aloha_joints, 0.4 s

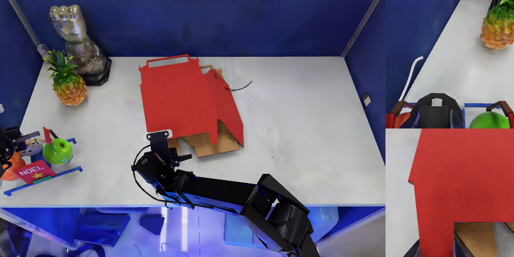R joints 53 123 79 7 37 26, 414 65 63, 84 14 -52, 15 -99 -1, 25. L joints 17 79 64 -21 -2 0, 402 434 208, 74 26 -62, 31 -95 -2, 24. Camera 4 -4 846, 52 -4 -85, -7 -100 0
[0.299, 1.378, 1.118, -0.361, -0.029, 0.000, 0.27, 0.925, 2.141, 1.371, 0.120, 0.638, 0.451, 0.28]

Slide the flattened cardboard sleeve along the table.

[0.298, 1.388, 1.129, -0.351, -0.001, -0.006, 0.00, 0.935, 2.231, 1.539, -0.023, 0.760, 0.548, 0.01]
